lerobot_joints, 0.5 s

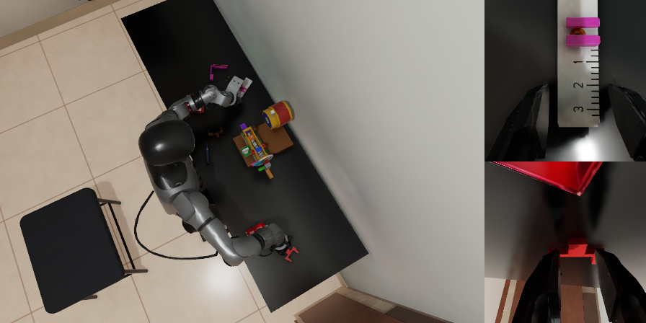R joints -51 -84 85 6 -23 10 41, 237 -392 21, 19 -43 -88, 91 42 -1, 28. L joints -36 41 -4 18 -81 50 59, 349 278 13, 47 30 -83, 54 -84 0, 49. Camera 87 -322 1257, 12 25 -96, 90 -44 0
{"right_j1.pos": -51.4, "right_j2.pos": -83.6, "right_j3.pos": 84.6, "right_j4.pos": 6.0, "right_j5.pos": -23.4, "right_j6.pos": 9.7, "right_j7.pos": 41.0, "right_grip.pos": 35, "left_j1.pos": -35.5, "left_j2.pos": 40.5, "left_j3.pos": -3.5, "left_j4.pos": 18.1, "left_j5.pos": -81.5, "left_j6.pos": 49.8, "left_j7.pos": 58.8, "left_grip.pos": 61}

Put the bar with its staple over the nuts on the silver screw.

{"right_j1.pos": -50.7, "right_j2.pos": -81.4, "right_j3.pos": 85.0, "right_j4.pos": 10.5, "right_j5.pos": -23.5, "right_j6.pos": 8.0, "right_j7.pos": 38.5, "right_grip.pos": 37, "left_j1.pos": -35.6, "left_j2.pos": 40.5, "left_j3.pos": -3.7, "left_j4.pos": 18.2, "left_j5.pos": -81.2, "left_j6.pos": 49.6, "left_j7.pos": 58.7, "left_grip.pos": 62}
